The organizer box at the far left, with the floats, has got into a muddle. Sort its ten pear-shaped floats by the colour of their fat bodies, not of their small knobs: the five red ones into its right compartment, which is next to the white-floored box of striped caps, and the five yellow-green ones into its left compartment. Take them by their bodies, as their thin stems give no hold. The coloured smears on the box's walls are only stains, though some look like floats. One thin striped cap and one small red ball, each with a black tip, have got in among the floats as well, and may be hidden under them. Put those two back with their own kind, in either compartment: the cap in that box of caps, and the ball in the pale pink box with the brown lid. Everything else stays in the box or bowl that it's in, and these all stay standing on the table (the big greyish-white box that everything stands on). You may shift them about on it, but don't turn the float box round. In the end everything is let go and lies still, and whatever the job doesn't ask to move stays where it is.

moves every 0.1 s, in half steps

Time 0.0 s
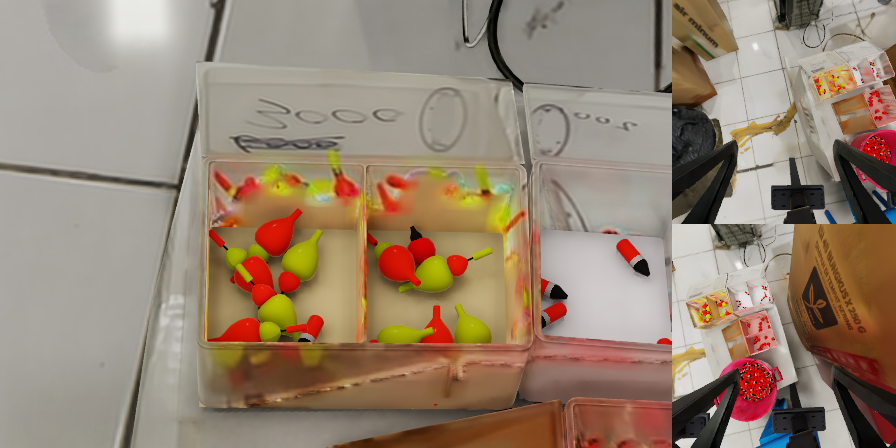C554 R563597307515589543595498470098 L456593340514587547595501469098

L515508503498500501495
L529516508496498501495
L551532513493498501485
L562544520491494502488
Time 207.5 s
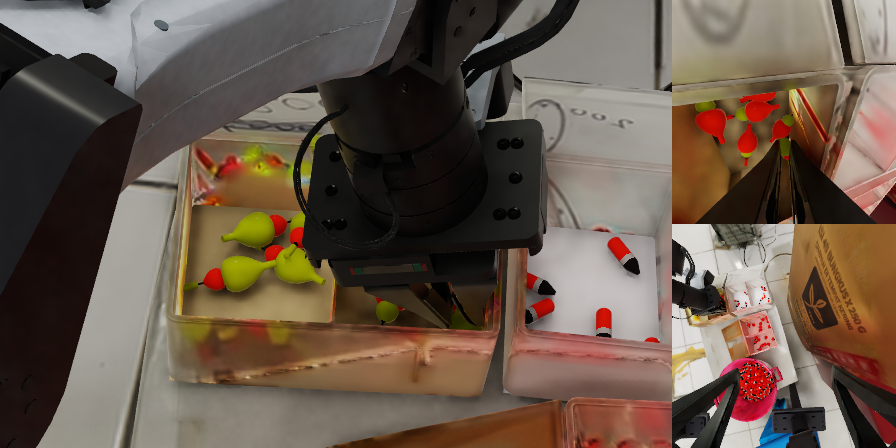C554 R563597307515589543595498470098 L525667363529596497595471491012

L484522487494500505514
L484522487492500506514
L484522487492500506509
L492518486494502505500
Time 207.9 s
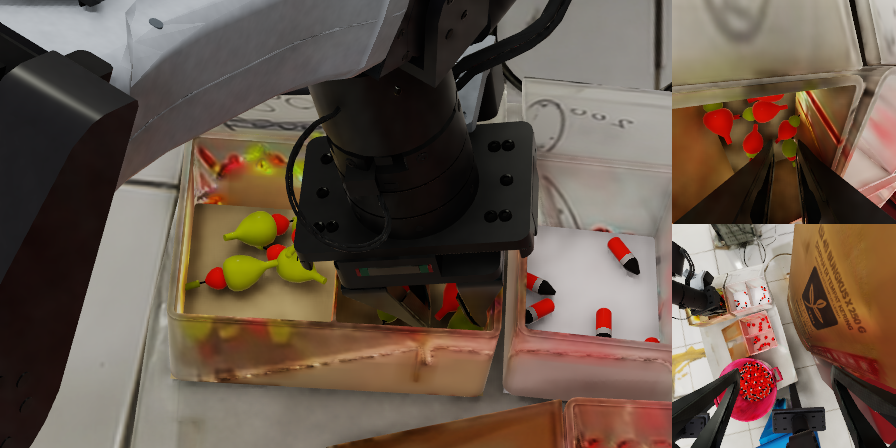C554 R563597307515589543595498470098 L524667363528596497596472491024

L493518488494502505500
L493518488494502505500
L493518488494502505495
L493516488494502505495
L493516488494502505493
L490518487494500505493
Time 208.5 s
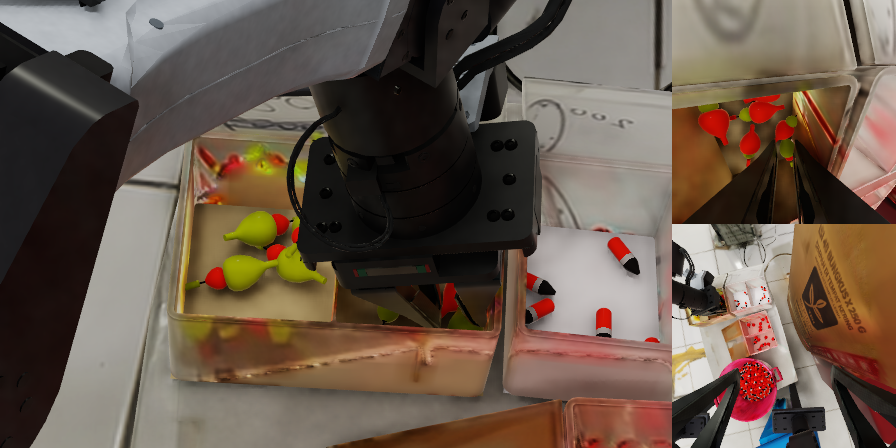C554 R563597307515589543595498470098 L525667363529596496595470491018

L490518487495500507493
L487518487493500508493
L484518487495500509494
L483518488495500509495
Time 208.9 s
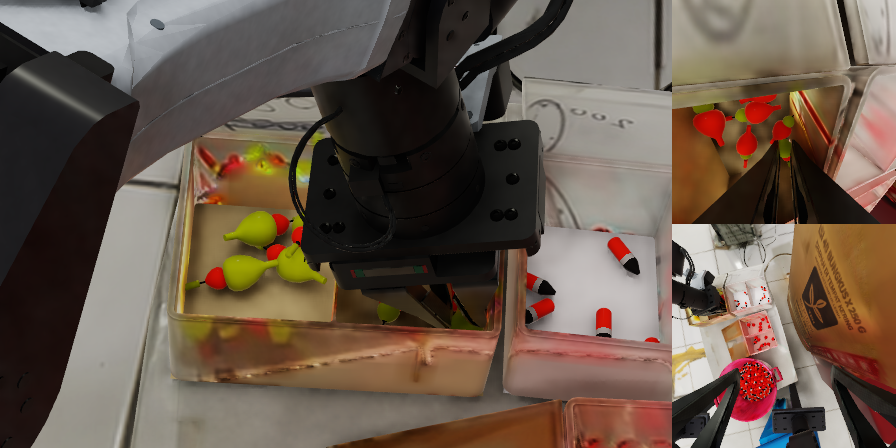C554 R563597307515589543595498470098 L526667363530595496595470491014

L483518488495500509495
L483518488495500509506
L483518488495500509500
L483518488495500509500
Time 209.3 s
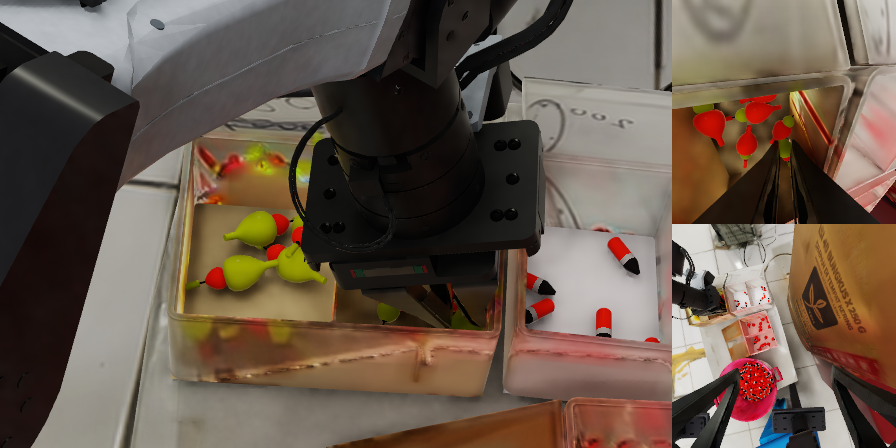C554 R563597307515589543595498470098 L526667363530595496595470491014

L483518488495500509500
L483518488495500509500
L483518488495500509500
L484518487495500509500
L483518488495500509500
L483518488495500509500
L483518488495500509500
L484518487495500509500
L483518488495500509500
L483518488495500509500
L483518488495500509500
L483512488495500509500
L483506488495500509500
L483502488495500509500
L484496487495500509500
L484492487495500509500
L483490488495500509500
L484490487495500509500
L484490490496500508500
L488490491495500507500
